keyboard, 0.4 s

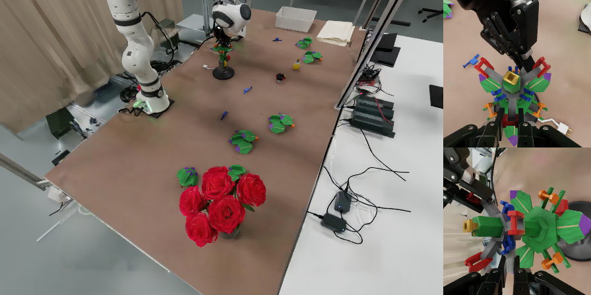R -38 617 1281, -39 68 62, 56 71 -43, 14. L -5 587 1369, -7 86 -51, -99 0 13, 19. Camera 866, -2 80 60, 100 3 0

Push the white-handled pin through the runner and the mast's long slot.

R> z15 L> x19
